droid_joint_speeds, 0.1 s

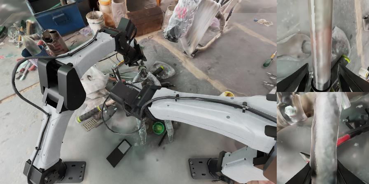R joints 58 107 73 -40 18 45, 255 1 57, 40 6 -91, 18 -98 2, 28. L joints -27 144 134 -50 23 -43, 502 -27 88, 23 -56 -80, 9 -81 59, 50. Camera 56 0 551, 48 -2 -88, -2 -100 1

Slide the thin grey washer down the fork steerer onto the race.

[0.00, 0.00, 0.00, 0.00, 0.00, 0.00, 0.81, 0.00, 0.00, 0.01, -0.01, 0.00, 0.00, 0.73]
